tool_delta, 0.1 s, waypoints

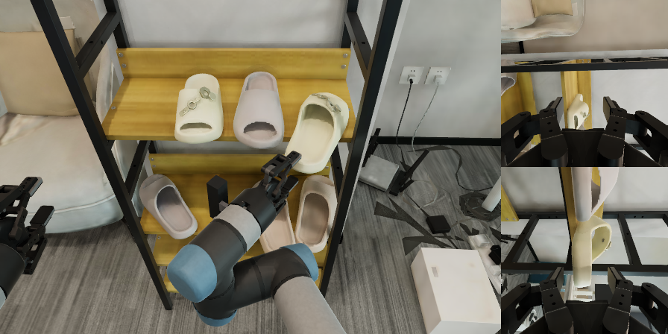R 74 532 497, 60 5 80, 2 -100 5, 57. L -328 447 360, 5 15 99, 3 -99 14, 51. Camera 1401, -1 72 69, 100 1 0

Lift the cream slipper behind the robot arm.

R503498527501501500501 L499500499500499500499
